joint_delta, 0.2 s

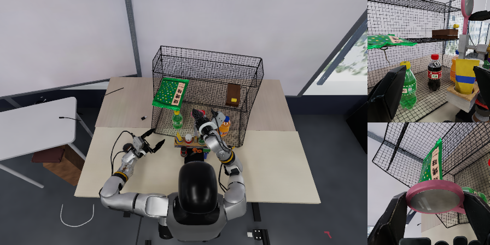R joints -65 -21 17 -23 105 2 -82, 372 -17 306, 92 32 -22, -2 -53 -85, 57. L joints -23 80 -43 -1 -88 -36 -40, 321 164 208, 64 -74 21, -76 -65 0, 72. Camera -150 38 1027, 55 1 -83, 0 -100 -1

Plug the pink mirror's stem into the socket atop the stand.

R533528487491471529506460 L500500500500500500500501
